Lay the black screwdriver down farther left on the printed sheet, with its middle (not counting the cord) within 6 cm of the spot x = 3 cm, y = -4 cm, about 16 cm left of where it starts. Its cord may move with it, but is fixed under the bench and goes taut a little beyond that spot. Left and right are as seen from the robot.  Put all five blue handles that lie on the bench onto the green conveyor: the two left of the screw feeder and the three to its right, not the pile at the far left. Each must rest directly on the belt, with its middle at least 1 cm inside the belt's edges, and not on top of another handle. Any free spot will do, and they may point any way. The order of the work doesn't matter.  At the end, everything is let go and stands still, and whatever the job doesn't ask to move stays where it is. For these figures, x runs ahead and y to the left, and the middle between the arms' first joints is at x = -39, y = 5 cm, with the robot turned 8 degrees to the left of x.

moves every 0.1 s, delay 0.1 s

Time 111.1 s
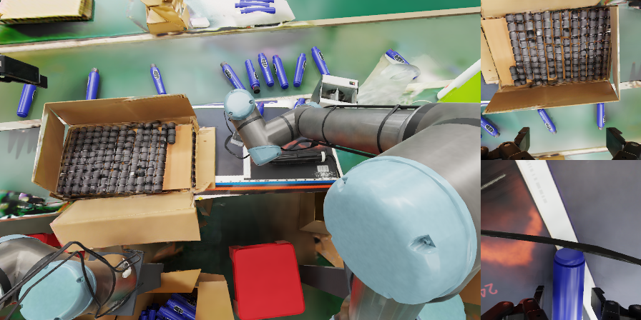C567 R512687366515592535408500539058 L394589333500589545400498502087

R500499499500500500460
R500498499500500500460
R500498499
R497493508500498500460
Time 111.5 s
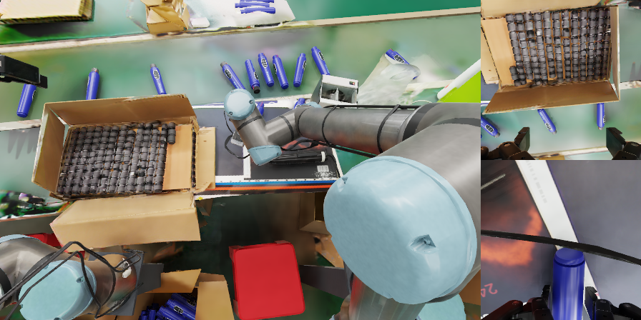C567 R512687366515592535408500539039 L394589333500589545400498502087

R493488518500496500465
R484479537500490500465
R477473554500485500465
R465472571500476500490
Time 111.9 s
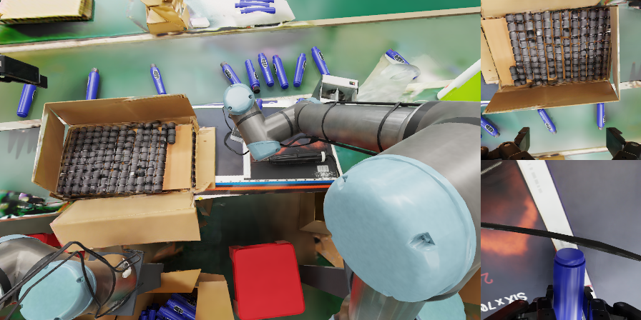C567 R510684370513592536406500535035 L394589333500589545400498502087

R456471585500469500490
R445476593500463500490
R438482597500459500490
R435495594500460500490
